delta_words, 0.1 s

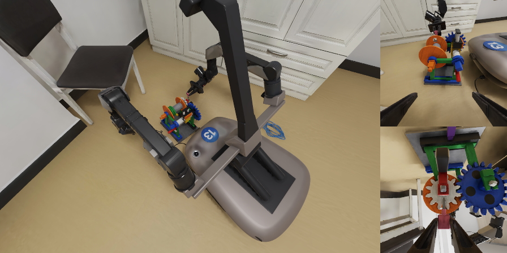R -5 820 788, -73 18 -66, 65 -12 -75, 19. L -229 819 509, 51 71 49, 69 1 -72, 95. Camera 1061, 0 85 53, 100 0 0

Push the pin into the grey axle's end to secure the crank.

R left 1 down 4 near 5 ccw 1 tipleft 1 close 19 L right 0
